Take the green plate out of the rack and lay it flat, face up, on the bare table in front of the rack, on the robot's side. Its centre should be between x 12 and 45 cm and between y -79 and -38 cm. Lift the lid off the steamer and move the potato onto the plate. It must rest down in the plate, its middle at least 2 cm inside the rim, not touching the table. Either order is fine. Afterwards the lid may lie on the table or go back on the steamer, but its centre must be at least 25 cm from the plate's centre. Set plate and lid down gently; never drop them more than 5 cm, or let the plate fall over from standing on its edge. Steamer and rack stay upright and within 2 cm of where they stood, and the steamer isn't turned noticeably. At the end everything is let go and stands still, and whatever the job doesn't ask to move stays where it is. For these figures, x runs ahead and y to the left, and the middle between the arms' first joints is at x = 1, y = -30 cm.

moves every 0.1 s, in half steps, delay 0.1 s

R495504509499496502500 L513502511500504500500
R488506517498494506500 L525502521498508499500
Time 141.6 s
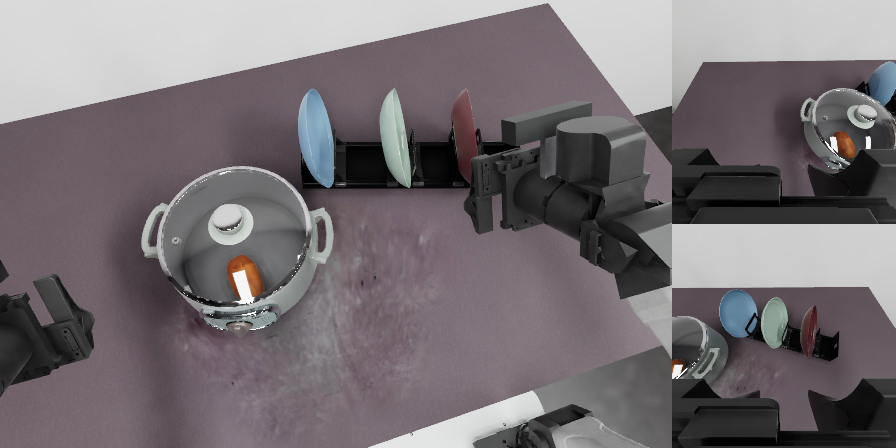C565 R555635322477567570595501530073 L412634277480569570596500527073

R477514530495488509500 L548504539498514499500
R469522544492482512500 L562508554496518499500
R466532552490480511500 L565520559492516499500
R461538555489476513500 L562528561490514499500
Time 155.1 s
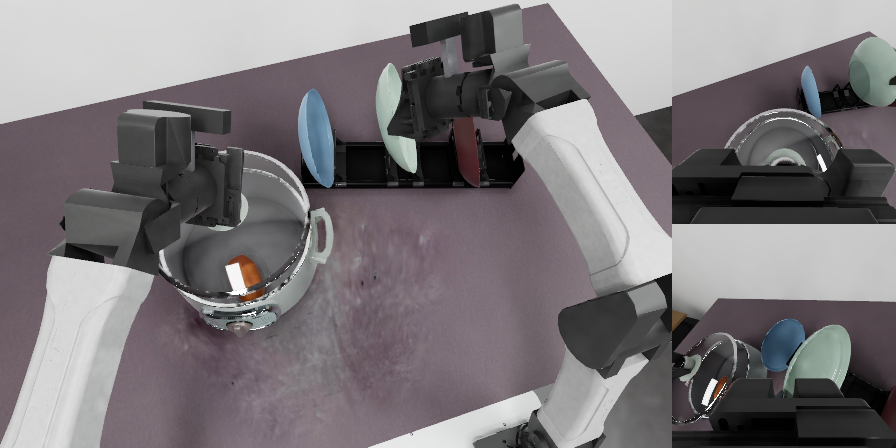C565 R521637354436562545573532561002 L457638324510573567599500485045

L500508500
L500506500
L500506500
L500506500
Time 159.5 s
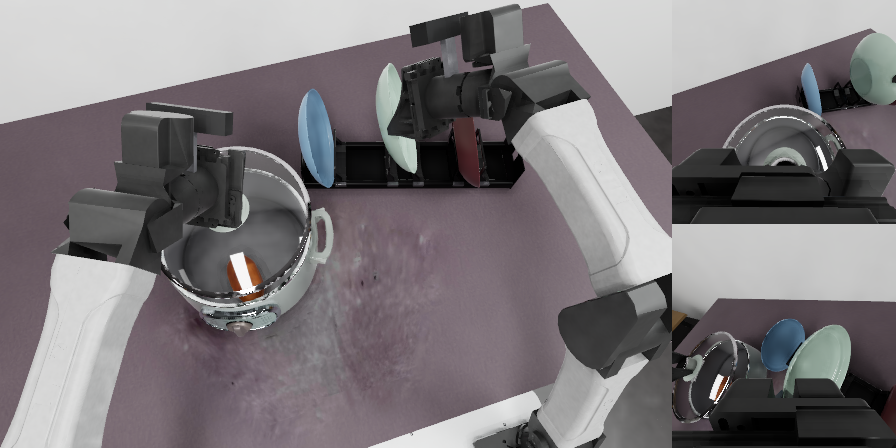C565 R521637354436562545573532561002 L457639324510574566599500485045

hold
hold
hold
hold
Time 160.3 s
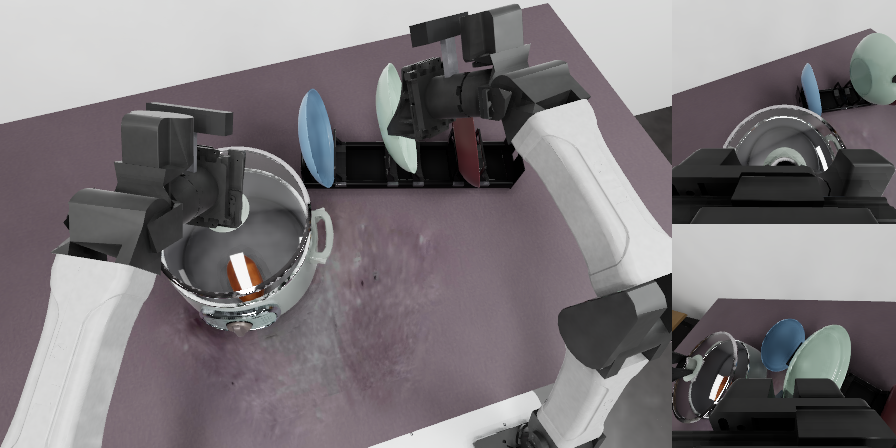C565 R521637354436562545573532561002 L457639324510574566599500485045

hold
hold
R502500486499500496497 L483498494501496498490
R506500475501500490497 L467500491501492498490
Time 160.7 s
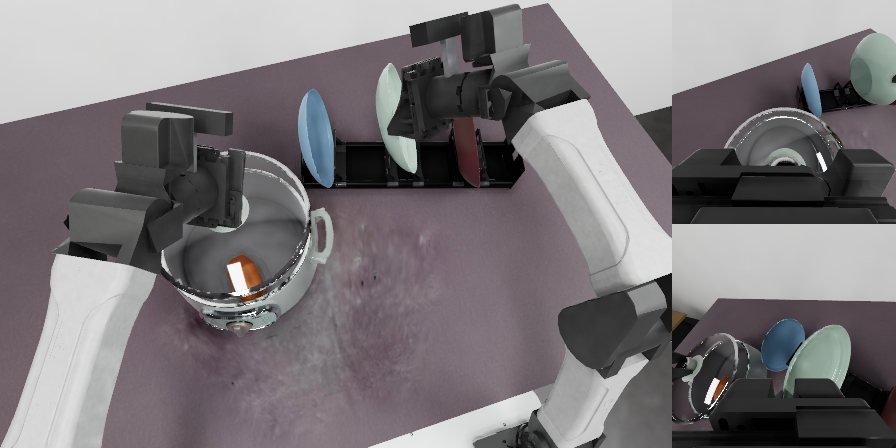C565 R521637354436562545573532561002 L457640323510574566599500485045

R510498451504498480497 L440496484503486499490
R512494430507496473497 L417478483507480498490
R515476416510494470497 L403462487513476498490
R518456413517492468497 L399452492520474498490
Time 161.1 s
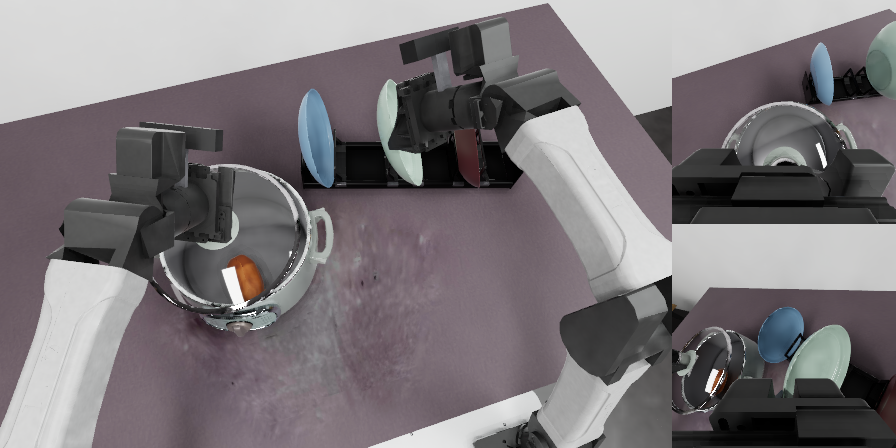C565 R521642348441569542575527560002 L450645318506579560599500490045

R526452416521494467497 L406456492520474498490
R530462415520496465497 L410464493517476499490
R530476436514498471497 L434470503515480499490
R528486440512498470497 L430476502515480501490
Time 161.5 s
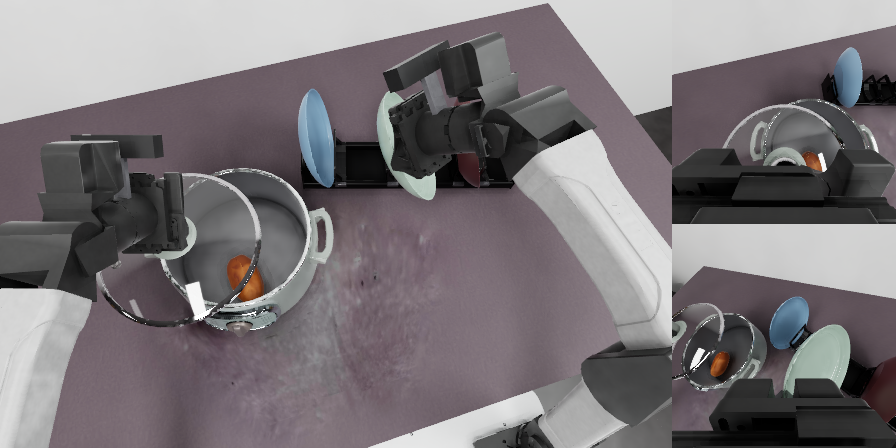C565 R522637336448574543574513566002 L436643314499578562600500501045

R533496439513498468497 L423478498515478501490
R535498427512498464497 L410476491515476501490
R529490438512498470497 L421470497515478501490
R529494444516498471497 L418468498516478501490
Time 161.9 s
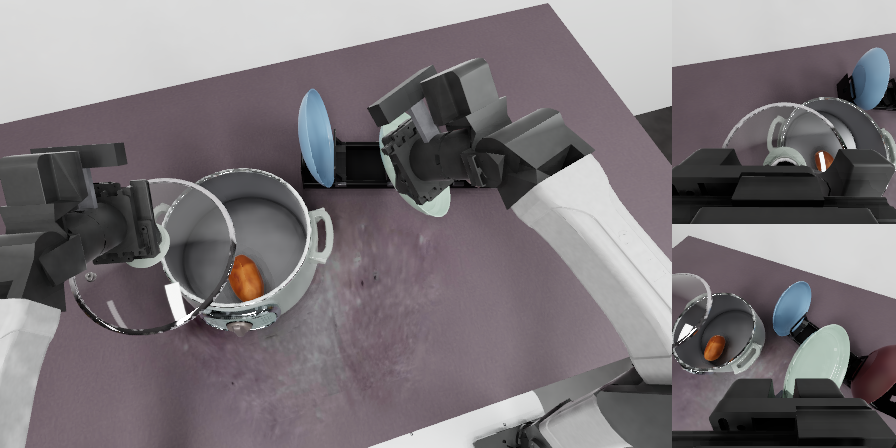C565 R523639327458580544573502568002 L425644310493579561599500511045

R532510447516498470497 L419470496516478503490
R533526444516498465497 L413474490514476502490
R525514462517498474497 L428474495514480502490
R523516468519498475497 L420476495514480502490
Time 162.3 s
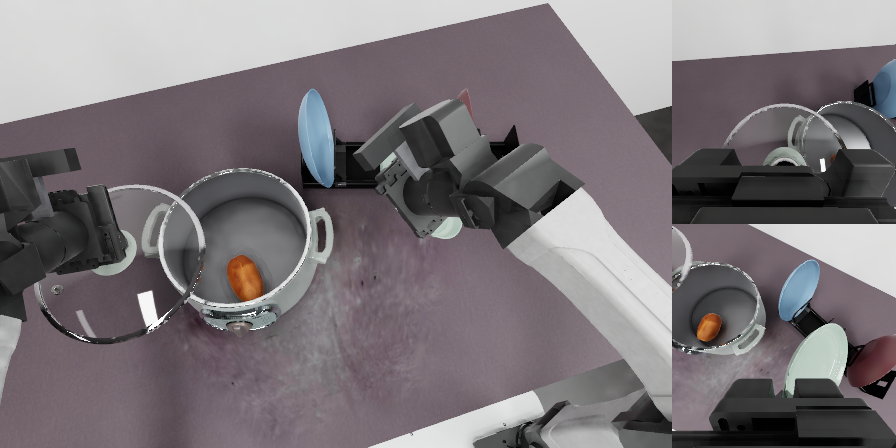C565 R525644317468584543570490571002 L414643307487578561598500521045

R525520470523500474497 L416476493514478502490
R523528463525498470497 L409476489513476504490
R517514474522498478497 L424476494513480504490
R518516478524498478497 L426486495513482504490
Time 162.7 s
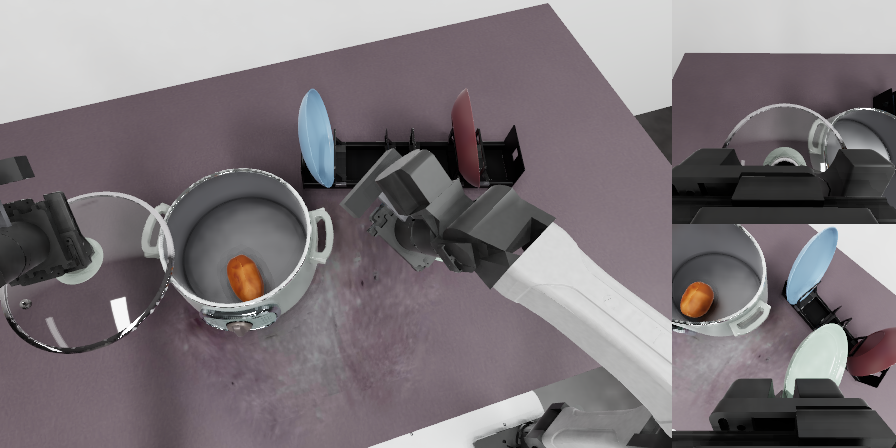C565 R528652309480588544564478573002 L402643304480578559595500531045

R520522477526500477497 L428496495513482504490
R521532467526498473497 L424504494513482504490
R521540461525498470497 L432524496513484504490
R524540466526500473497 L439538501515488507490
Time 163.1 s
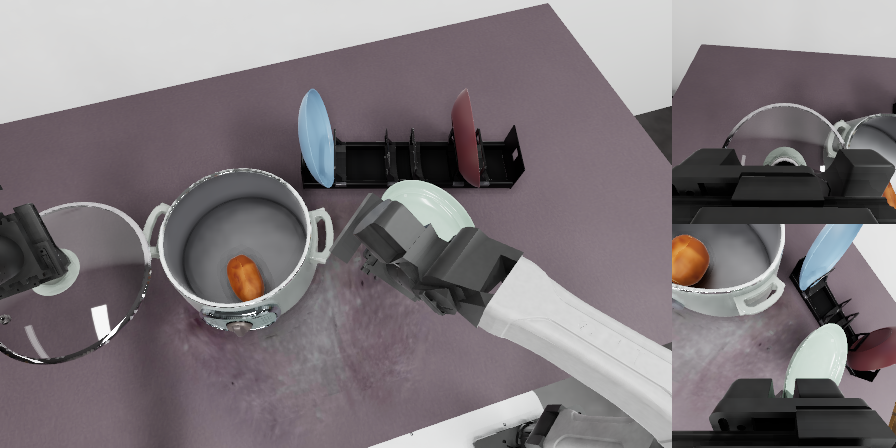C565 R529660302490588547556466576002 L392647300475578557592500539045

R528540467528502473497 L451548507515490507490
R527538469527504475497 L457552515516492508490
R525536470527504475497 L457548522518492508490
R522538471527504475497 L451546522520492511490
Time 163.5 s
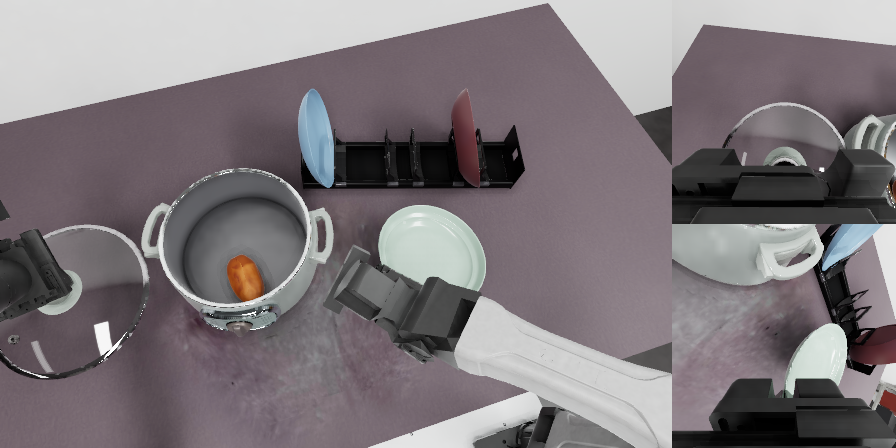C565 R532671293503586551545453576002 L388661296474580554590500544045

R518528483523504480497 L454522525520494511490
R520538483521504480497 L454528525520494511490
R523542482521504480497 L455534527520494511490
R522546478520502477497 L457546522516494509490
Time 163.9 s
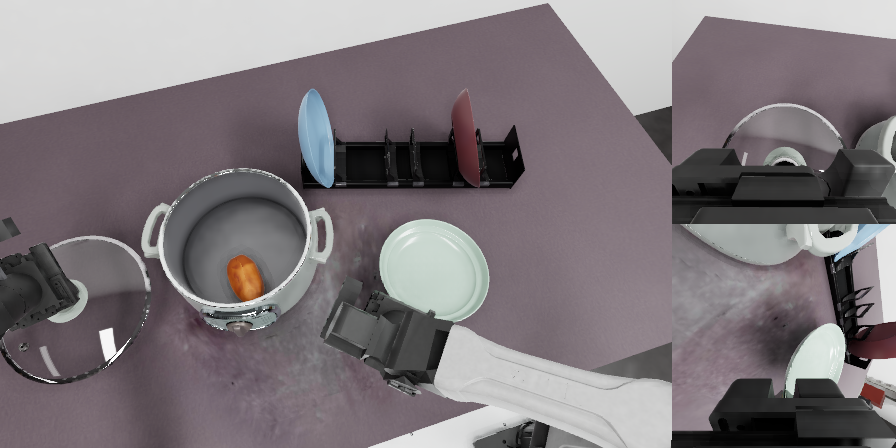C565 R534677288510582556538445574002 L385670296471578555589500546045

R520536483517502480497 L462542519513494506490
R516530495517504487497 L463538522511494506490
R515524501518504491497 L465536524511496506490
R514522502515502492497 L468542521509496505490
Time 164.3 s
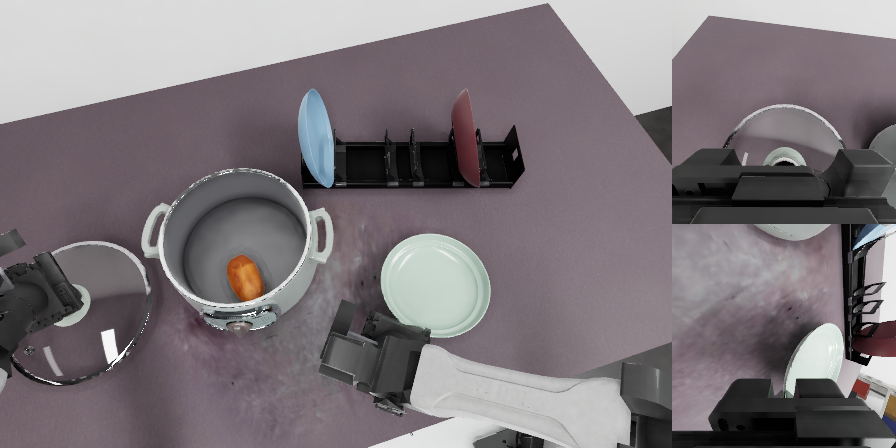C565 R535684284517580558532440573003 L383675296469576557588500548045

R513520500515502492497 L472546516505496504490
R511510504513502494497 L474540515
R511506506512502496497 L476534515
R510504508512500496497 L476530515506496502490
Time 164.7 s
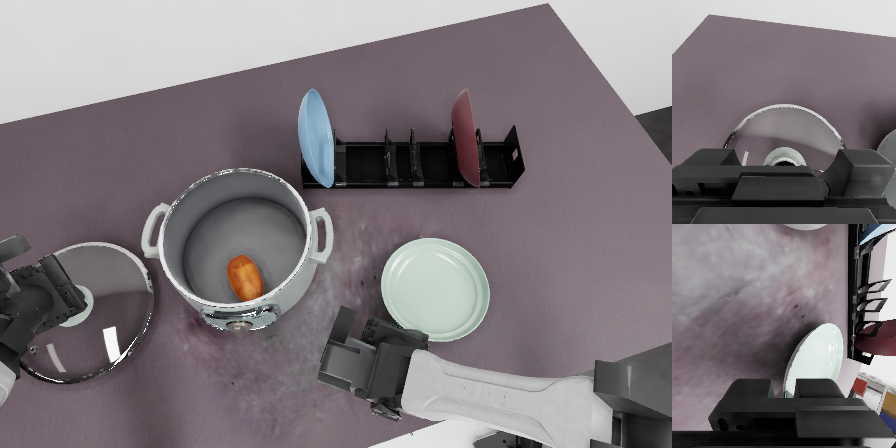C565 R536688283519578559532438572003 L382679296468575558588500548045

R513506506512500496497 L476534515506498502490
R515506507511500493497 L479536512
R515504507511500493497 L479538512
R513500506511500493497 L480536510
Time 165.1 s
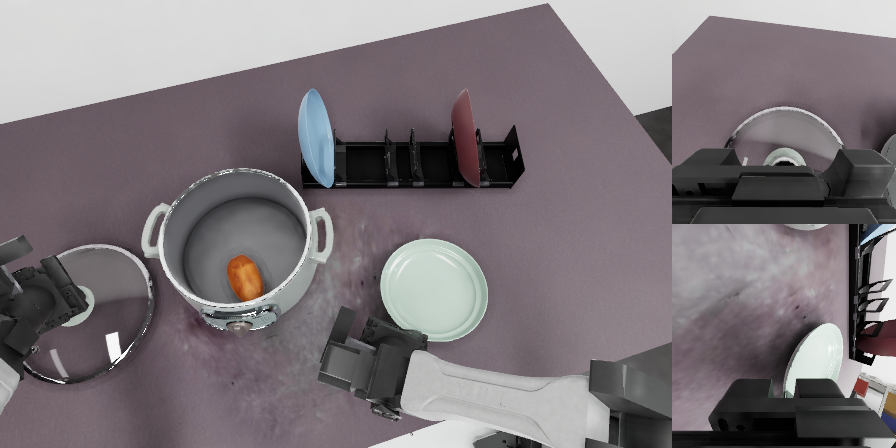C565 R535689283518578559533438572003 L382681296468575558588500548045

R515498507511500493497 L479530512
R515498505511500493497 L479524512
R515496505511500493497 L481520513
R513496504509500492497 L481520513
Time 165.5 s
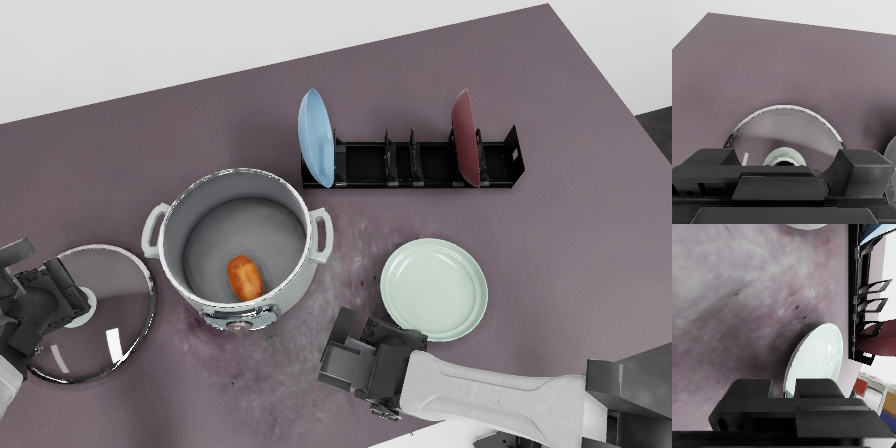C565 R536689284519577561532437571003 L381683296468575558588500548045

R507496504508500496497 L482522511
R506498502 L484518510
R504498499 L490510505
L496500505
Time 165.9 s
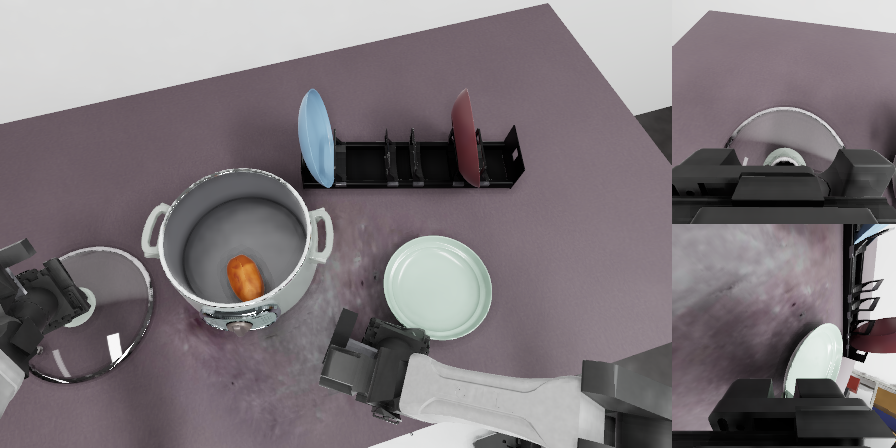C565 R537689284521575563530434568003 L379685297467574558587500549045

hold
hold
hold
hold
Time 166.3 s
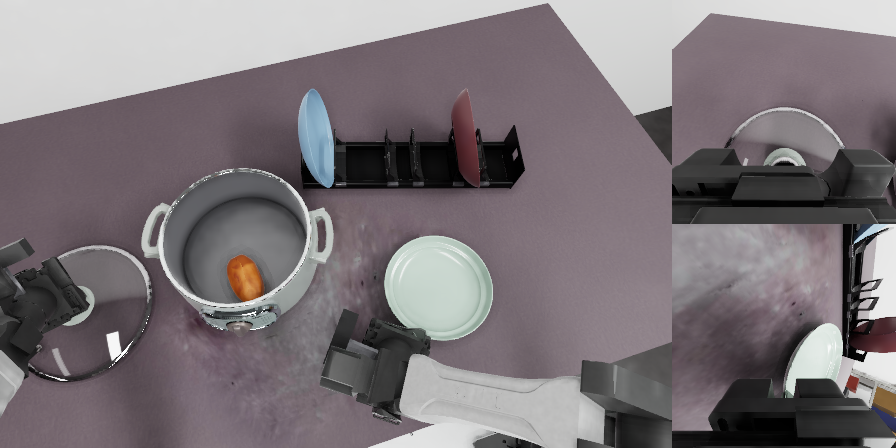C565 R537689284521574564530433568003 L379685298467574559587500549045

R498500499497500501527 L502502501498500499530
R498500499497500501527 L502502501498500499530
R498500499497500501522 L502500501498500499529
L504506493494500498509
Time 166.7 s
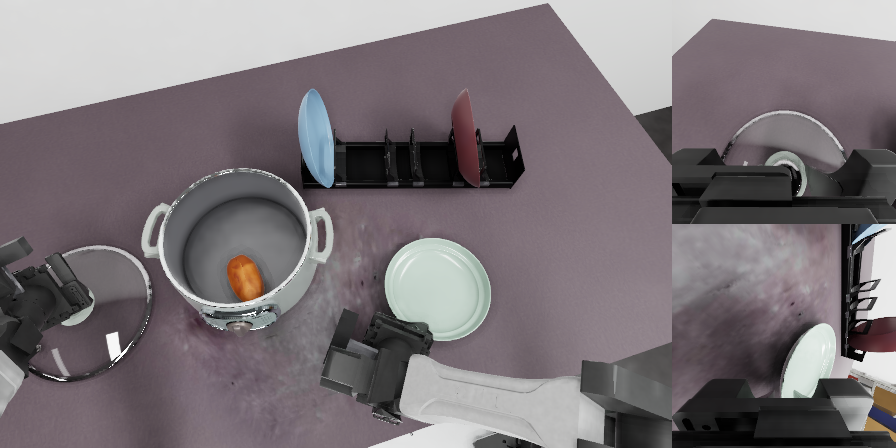C565 R537689284521574564530433567030 L378684299466572561587500549070

L508512488492500497500
L509512486491500495500
L506512487491498495500
R494494492 L507508485492498497500
R494486485 L509504484492498497500
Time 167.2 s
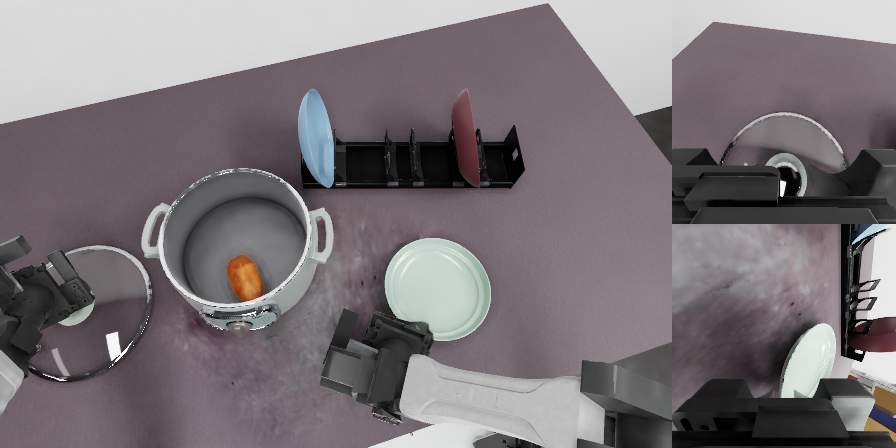C565 R537689284521574564530433567030 L378684299466571561587500549074

R483468475496502505504 L509494480492498497500
R468450468495504509500 L510482476495498496500
R446438480491508520510 L513466473
R435436491489512528507 L514448471
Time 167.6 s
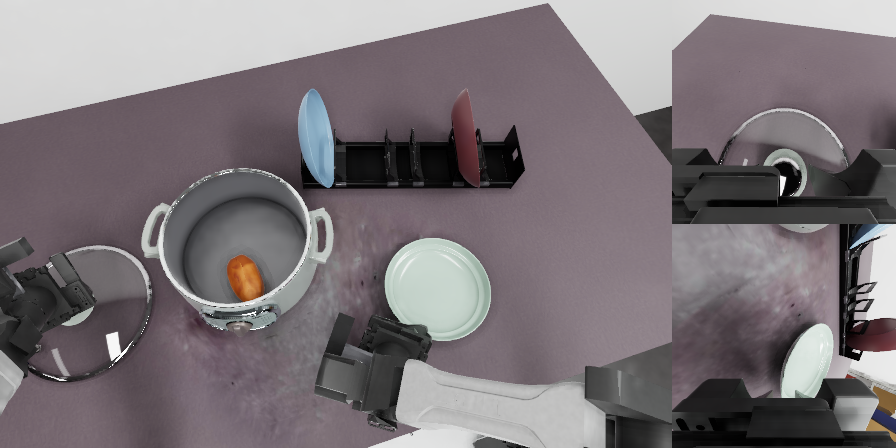C565 R535685282520574564530433568035 L379685298467574559587500549074

R450448498487512525500 L512442477
R439450507484516530506 L513432473
R431446517479518533506 L516430470
R411438527478522541510 L519422462
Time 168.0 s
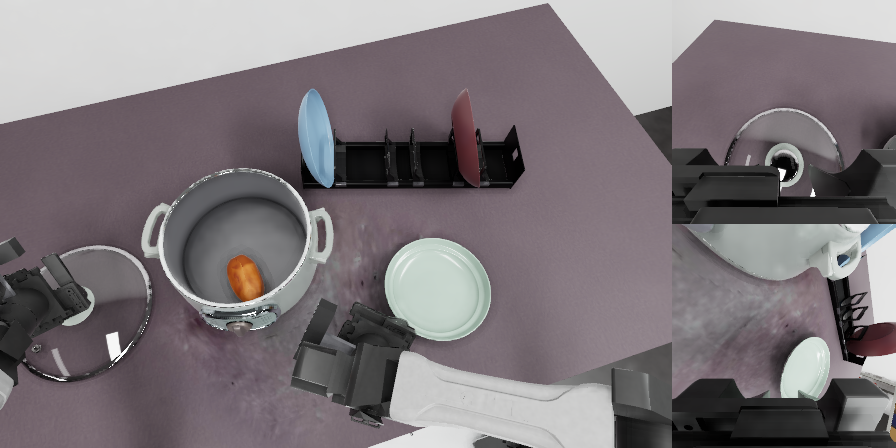C565 R524676283511579560543442569045 L380678295467574559587500549074

R402444529475522542506 L519414462
R406458522472520539511 L519412460
R410464519469518536507 L522414459
R417468517470516532511 L521432461
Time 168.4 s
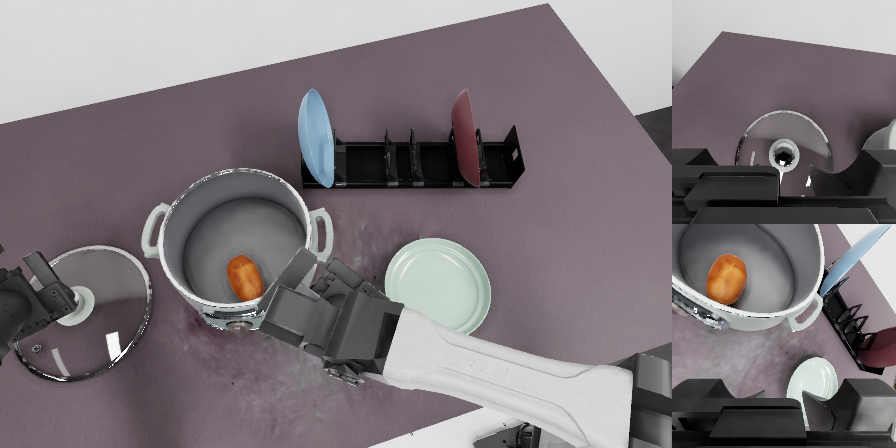C565 R507663289495585553563461567058 L382666292466572560587500549074

R422468514471516530506 L520448465
R436478510475514525500 L517464468494498498500
R438482509475514525505 L514476471494498498500
R436484510475514525505 L513478475
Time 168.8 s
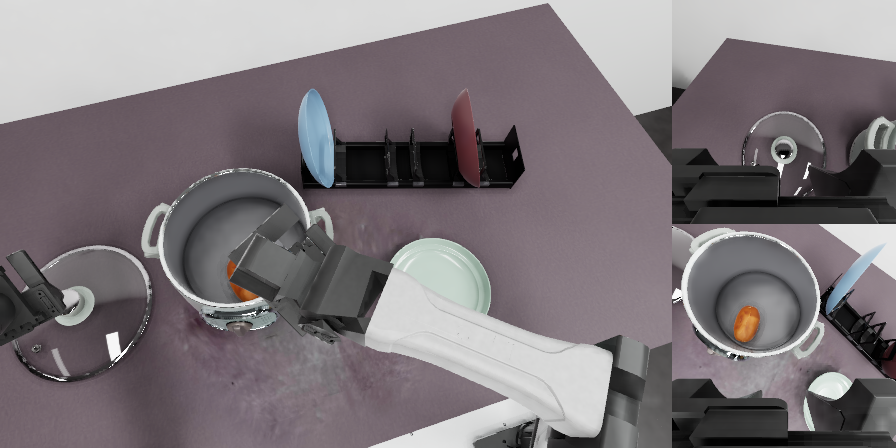C565 R494655294482587546573480565067 L384659289466573560587500549074

R437486513475514523500 L509476478
R431496517475516525500 L508474484
R432506515474516527500 L504476487
R441516514475514523500 L504476489
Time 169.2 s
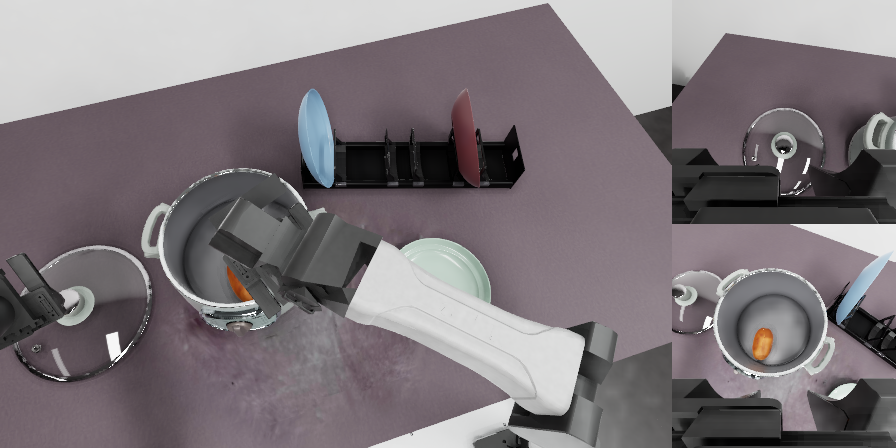C565 R482650297471587541579497561071 L385658288467574558587500549074

R445522513478512522500 L504480489
R445520513482512522500 L504478489
R444516515487510521500 L503480491
R446512518489510522500 L502488494
